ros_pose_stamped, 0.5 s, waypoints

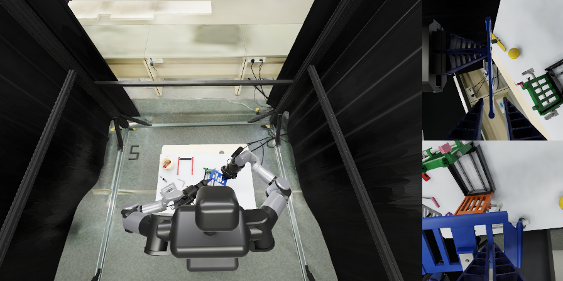R 297 -100 195, -23 42 -88, -47 -84 -28, 7. L 286 -12 227, 49 -73 -47, -22 42 -88, 27. Camera 40 -1 1440, 42 -1 -91, -2 -100 1
right_pose: {position: {x: 0.2967, y: -0.1003, z: 0.1949}, orientation: {x: -0.944, y: 0.218, z: 0.164, w: 0.184}}
right_gripper: {position: 0.0067}
left_pose: {position: {x: 0.2864, y: -0.0119, z: 0.2266}, orientation: {x: -0.227, y: 0.828, z: -0.487, w: 0.163}}
left_gripper: {position: 0.0273}

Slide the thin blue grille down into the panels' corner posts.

right_pose: {position: {x: 0.2980, y: -0.0948, z: 0.1933}, orientation: {x: -0.942, y: 0.227, z: 0.162, w: 0.186}}
right_gripper: {position: 0.0000}
left_pose: {position: {x: 0.2861, y: -0.0124, z: 0.2274}, orientation: {x: -0.227, y: 0.827, z: -0.487, w: 0.163}}
left_gripper: {position: 0.0275}
